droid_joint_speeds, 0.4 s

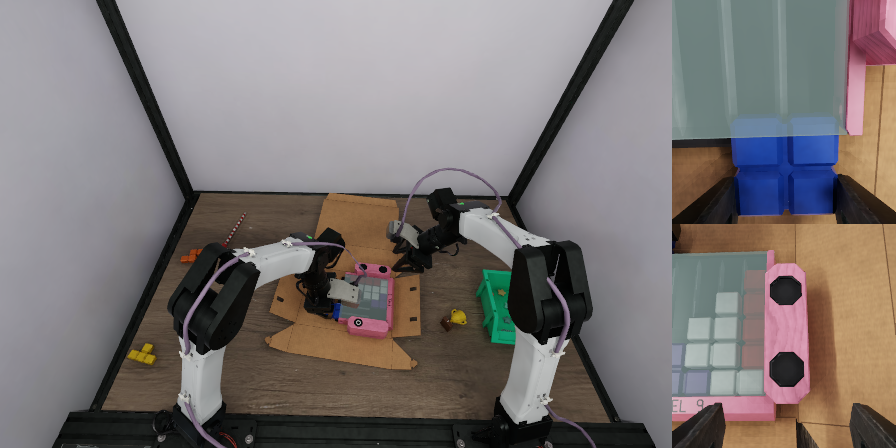R joints 12 113 88 -49 -36 -65, 396 -116 103, 8 61 -78, 99 -14 -1, 55. L joints -35 113 77 -49 13 63, 291 63 26, -5 -23 -97, -99 13 2, 42. Camera -130 48 804, 68 0 -73, 2 -100 1

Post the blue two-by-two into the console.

[0.00, 0.00, 0.00, 0.00, 0.00, 0.00, 0.36, -0.03, 0.01, 0.01, 0.00, 0.00, -0.03, 0.59]
